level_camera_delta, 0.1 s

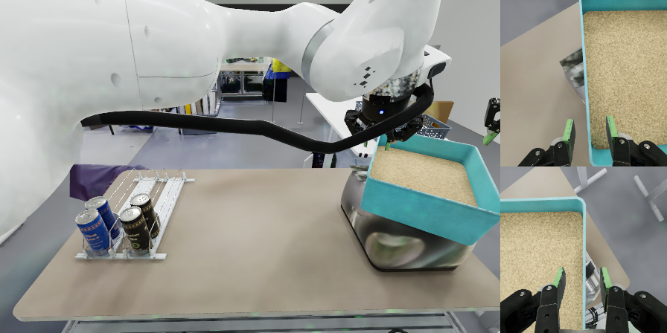R 571 235 467, 6 96 27, 85 9 -51, 40. L 292 241 472, 33 86 39, 86 -10 -51, 40. Camera 566, 0 54 84, 100 0 0

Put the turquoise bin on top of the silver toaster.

done
